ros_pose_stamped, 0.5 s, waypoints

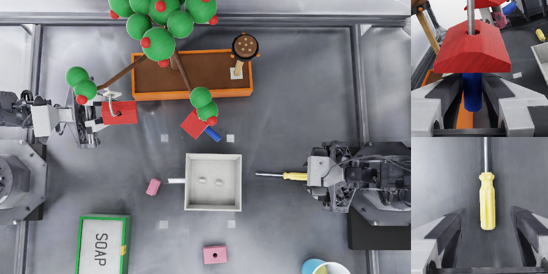R 16 -261 72, 2 43 -90, 100 -5 -1, 40. L 150 154 167, 6 -100 1, -95 -6 -32, 13. Camera -6 -5 883, 14 -2 -99, 0 -100 2
right_pose: {position: {x: 0.0162, y: -0.2606, z: 0.0716}, orientation: {x: -0.707, y: -0.672, z: -0.158, w: 0.154}}
right_gripper: {position: 0.0402}
left_pose: {position: {x: 0.1502, y: 0.1536, z: 0.1669}, orientation: {x: 0.427, y: -0.561, z: 0.588, w: 0.396}}
left_gripper: {position: 0.0133}

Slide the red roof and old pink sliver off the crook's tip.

right_pose: {position: {x: 0.0154, y: -0.2576, z: 0.0746}, orientation: {x: -0.708, y: -0.669, z: -0.161, w: 0.158}}
right_gripper: {position: 0.0403}
left_pose: {position: {x: 0.1346, y: 0.1545, z: 0.1651}, orientation: {x: 0.431, y: -0.562, z: 0.586, w: 0.395}}
left_gripper: {position: 0.0026}
